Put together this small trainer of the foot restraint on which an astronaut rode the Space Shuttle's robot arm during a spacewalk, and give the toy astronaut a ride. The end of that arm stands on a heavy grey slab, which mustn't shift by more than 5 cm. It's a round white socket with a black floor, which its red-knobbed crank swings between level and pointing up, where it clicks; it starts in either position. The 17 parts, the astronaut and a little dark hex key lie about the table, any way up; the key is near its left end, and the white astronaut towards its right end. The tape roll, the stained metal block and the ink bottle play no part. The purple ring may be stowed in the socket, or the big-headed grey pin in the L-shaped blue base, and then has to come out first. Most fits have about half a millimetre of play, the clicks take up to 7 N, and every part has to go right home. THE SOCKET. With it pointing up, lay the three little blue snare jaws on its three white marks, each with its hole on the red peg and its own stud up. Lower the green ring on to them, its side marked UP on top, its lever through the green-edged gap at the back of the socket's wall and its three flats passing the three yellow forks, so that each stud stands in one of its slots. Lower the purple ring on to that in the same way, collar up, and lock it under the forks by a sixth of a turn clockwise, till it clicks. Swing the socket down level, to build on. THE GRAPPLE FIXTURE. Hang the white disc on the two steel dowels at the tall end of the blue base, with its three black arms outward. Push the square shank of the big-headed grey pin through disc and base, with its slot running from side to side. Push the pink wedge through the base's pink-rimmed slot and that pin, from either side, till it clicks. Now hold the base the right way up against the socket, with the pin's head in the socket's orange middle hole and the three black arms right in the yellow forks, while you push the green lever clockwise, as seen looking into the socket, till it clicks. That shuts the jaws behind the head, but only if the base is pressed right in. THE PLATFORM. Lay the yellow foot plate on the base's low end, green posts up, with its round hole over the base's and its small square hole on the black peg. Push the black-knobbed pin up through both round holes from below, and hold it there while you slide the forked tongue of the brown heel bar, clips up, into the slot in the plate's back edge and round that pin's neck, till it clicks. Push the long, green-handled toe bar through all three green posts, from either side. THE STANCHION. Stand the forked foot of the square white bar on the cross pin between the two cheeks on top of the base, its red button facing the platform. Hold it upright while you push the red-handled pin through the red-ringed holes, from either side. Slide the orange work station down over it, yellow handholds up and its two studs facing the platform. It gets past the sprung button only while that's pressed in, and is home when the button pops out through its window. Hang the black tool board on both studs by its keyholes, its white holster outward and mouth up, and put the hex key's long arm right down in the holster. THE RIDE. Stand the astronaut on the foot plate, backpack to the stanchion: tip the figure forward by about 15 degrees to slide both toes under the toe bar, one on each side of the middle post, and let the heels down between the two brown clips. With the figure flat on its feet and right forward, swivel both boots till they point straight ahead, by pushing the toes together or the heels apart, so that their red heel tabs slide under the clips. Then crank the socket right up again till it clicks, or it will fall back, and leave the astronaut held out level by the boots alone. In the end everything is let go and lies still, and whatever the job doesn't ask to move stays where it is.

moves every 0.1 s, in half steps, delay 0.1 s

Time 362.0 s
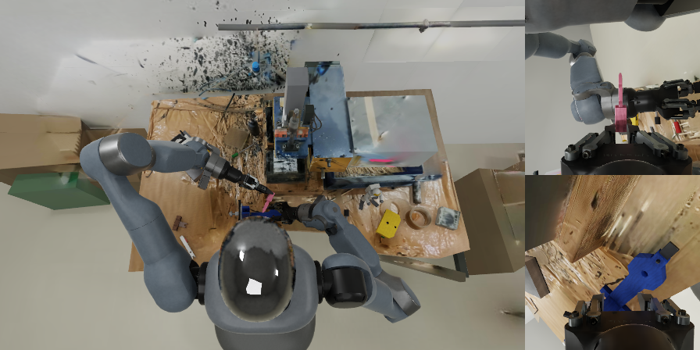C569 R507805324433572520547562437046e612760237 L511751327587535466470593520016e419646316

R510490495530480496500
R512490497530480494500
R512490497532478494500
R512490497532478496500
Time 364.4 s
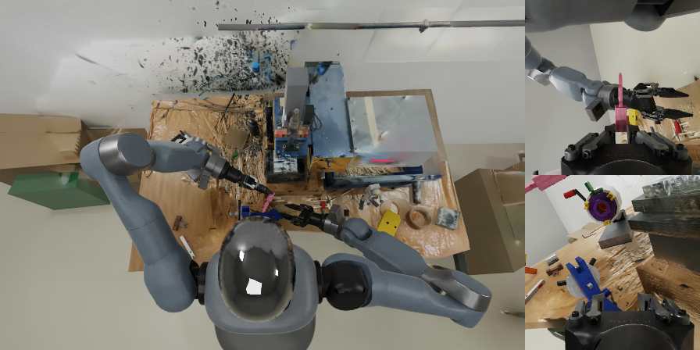C569 R520793325417543537551531580046e638716240 L511751327587535466470593520016e419646316

R516494503530480494500
R514494501530480494500
R520496502527482486500
R524500502523486480500
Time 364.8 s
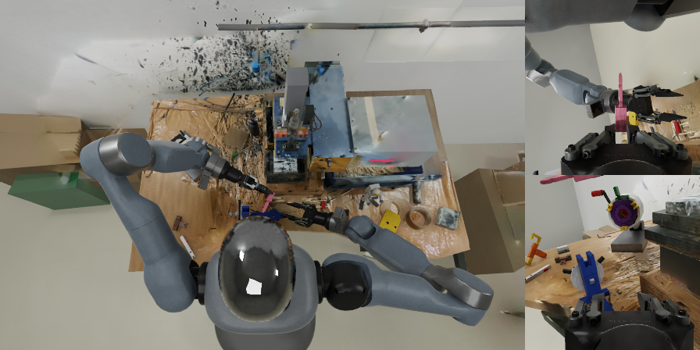C569 R523791325414539533540510591046e639714242 L511751327587535466470593520016e419646316

R514496499515490485500
R508498495511490487500
R508498495513490487500e506464522
R510498499513490487500
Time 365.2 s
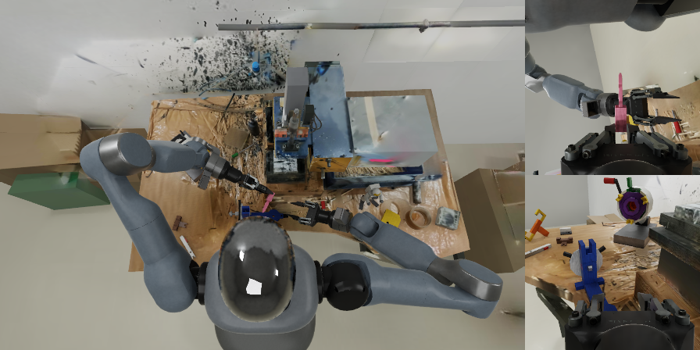C569 R527792325417545532533495594046e640705247 L511751327587535466470593520016e419646316

R506498496509494491500
R506498500511492489500
R506502494515488485500
R508500499517488485500
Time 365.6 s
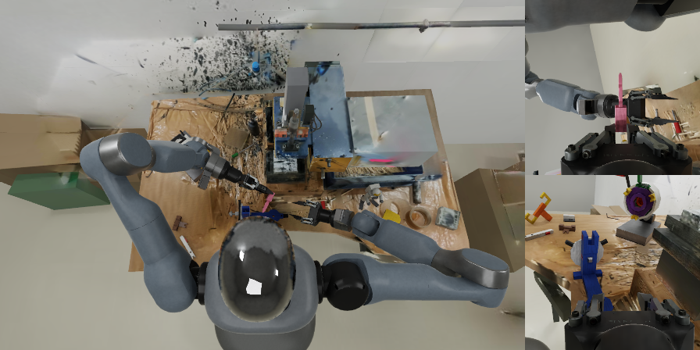C569 R529792326419550532527483595046e641697254 L511751327587535466470593520016e419646316

R501502492507492491500
R498498496
R498498498
hold
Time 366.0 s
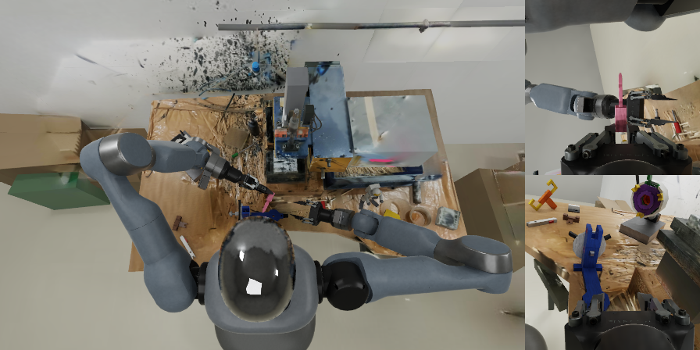C569 R530792325421552532522477595046e640689261 L511751327587535466470593520016e419646316

hold
R504500502511492491500
R508500503523486482500
R508498505527484480500
R506500506527484480500
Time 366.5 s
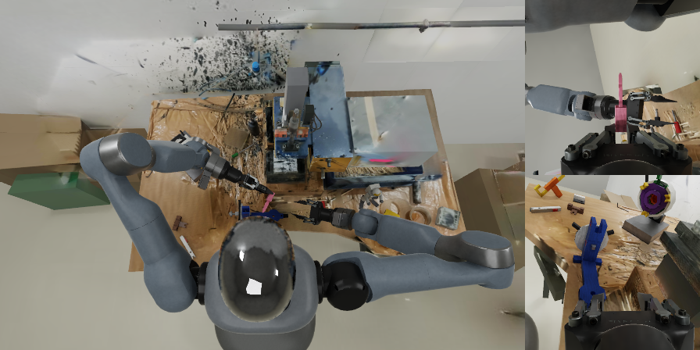C569 R531792326424556533512462592046e640685264 L511751327587535466470593520016e419646316

R505500508527484482500
R503498508527484482500
R503498510527486482500
R499496510529484484500
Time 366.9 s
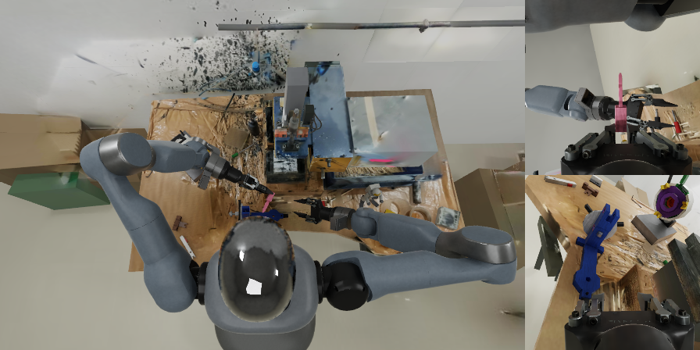C569 R532792328428560536495444583046e639682266 L511751327587535466470593520016e419646316

R497496510529484486500
R497496512529484486500
R495496508529484486500
R493496511529484486500
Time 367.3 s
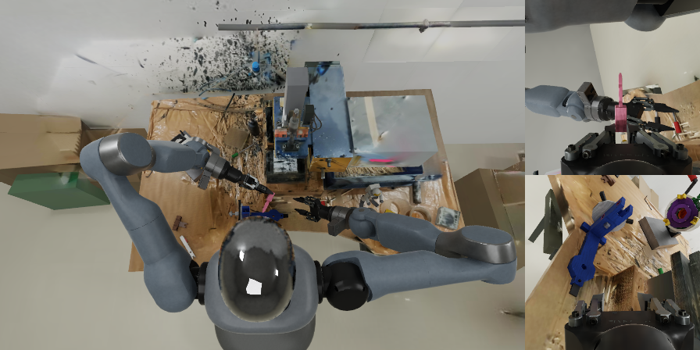C569 R532792331430559540480430569046e639682266 L511751327587535466470593520016e419646316

R489494509529484488500
R489494511529484488500
R487494509529484490500
R487494509529482490500
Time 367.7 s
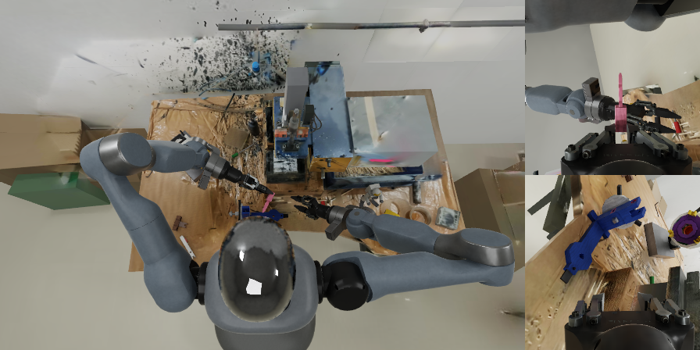C569 R530790333431557544465420548046e639685265 L511751327587535466470593520016e419646316

R485496507529482490500
R487496509529482490500
R484498505527482490500
R484500505529482490500
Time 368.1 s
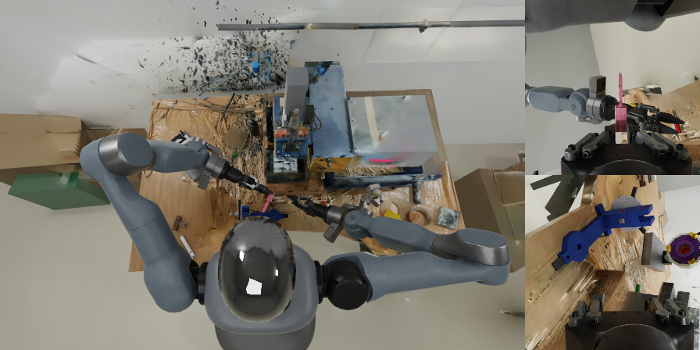C569 R527789335429552547452415521046e639688268 L511751327587535466470593520016e419646316

R482500501529480490500
R482502499527480490500
R480500502529480490500
R480500500529480490500
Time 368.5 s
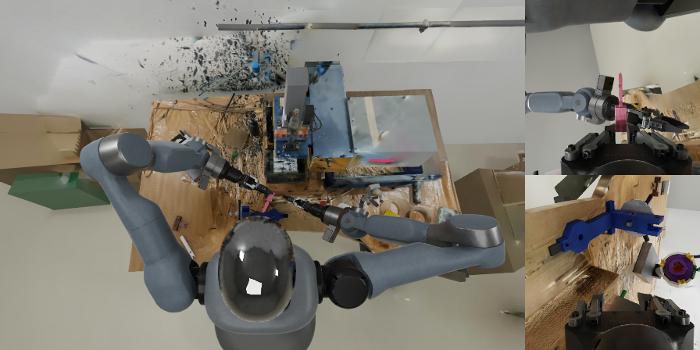C569 R523788336425547547445417494046e637686278 L511751327587535466470593520016e419646316

R478502498527478492500
R478502498527478492500
R480506498527478492500e487506535
R478504496527478492500
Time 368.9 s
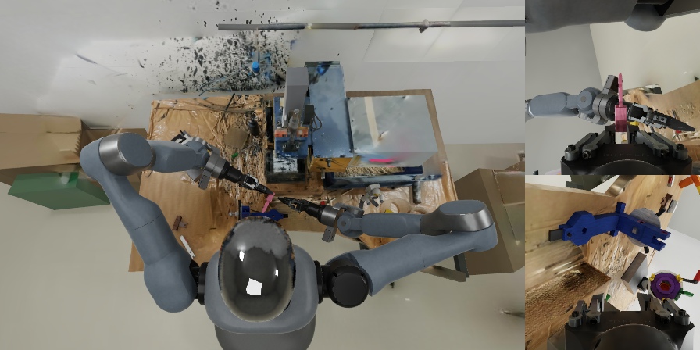C569 R518788335420541544443424468046e634686287 L511751327587535466470593520016e419646316

R480506496527478492500
R477506492527476490500
R477510492527476490500e492514521
R477508492525476492500e495520512
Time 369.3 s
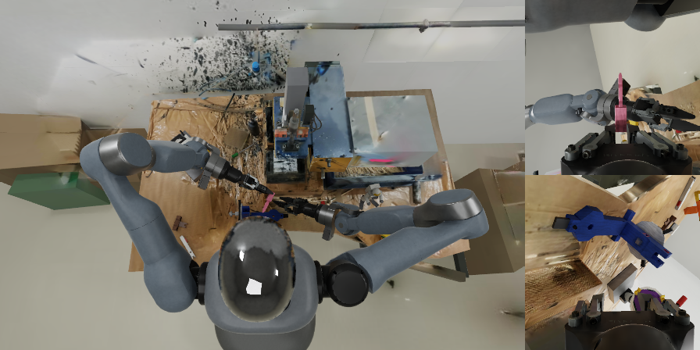C569 R512788333416538537447438443046e630687294 L511751327587535466470593520016e419646316

R481512493525478492500
R479512492525476492500
R479514488525474492500e491516517
R479516490525474490500e497522508
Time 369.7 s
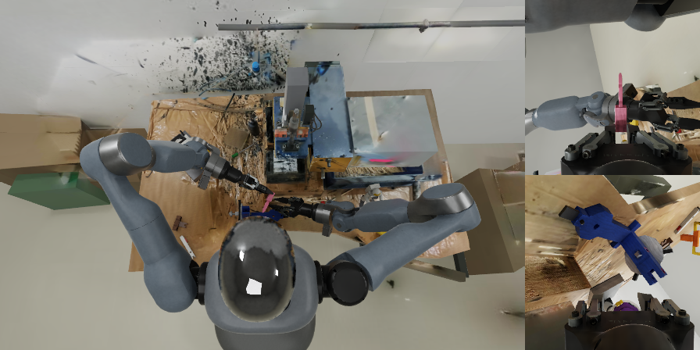C569 R508790331412537530454451426046e628689298 L511751327587535466470593520016e419646316

R483518491523476490500
R481518489523474490500
R481522487523474490500
R481522487523474490500e493518513
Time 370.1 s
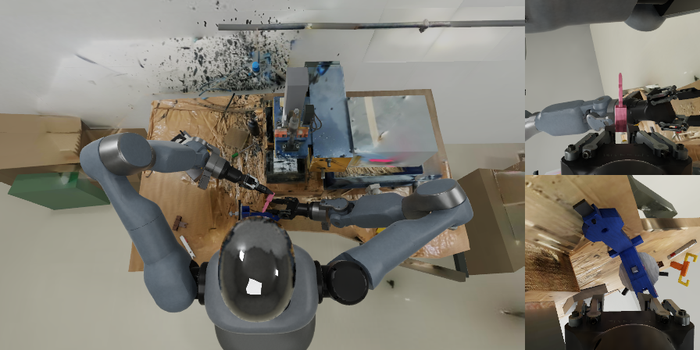C569 R504793328410539519467469411046e626691302 L511751327587535466470593520016e419646316

R483524485523474490500e495522508
R485526489523474490500
R483530487521472488500
R481532487521472488500
